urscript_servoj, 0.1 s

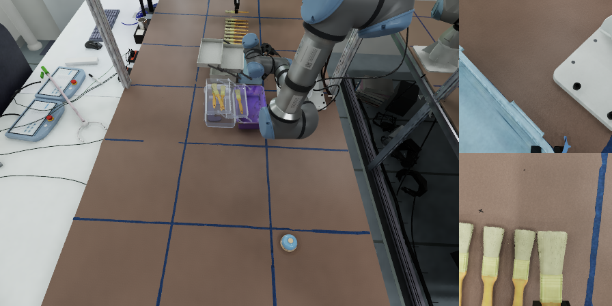R joints 65 -108 95 -55 129 28, 369 -735 76, 0 0 -100, 9 -100 0, 21. L joints -17 -133 -88 -111 -121 51, 208 -54 56, -32 -30 -90, -69 72 0, 16. Camera 380 1118 1009, 0 -56 -83, -100 -3 2
servoj([1.1296, -1.8787, 1.6668, -0.9560, 2.2438, 0.4957]) # right
rq_move(194) # right
servoj([-0.2905, -2.3151, -1.5370, -1.9396, -2.1148, 0.8983]) # left
rq_move(209) # left

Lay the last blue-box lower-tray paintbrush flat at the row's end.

servoj([1.1313, -1.8416, 1.4624, -0.7897, 2.2454, 0.5928]) # right
rq_move(254) # right
rq_move(255) # left
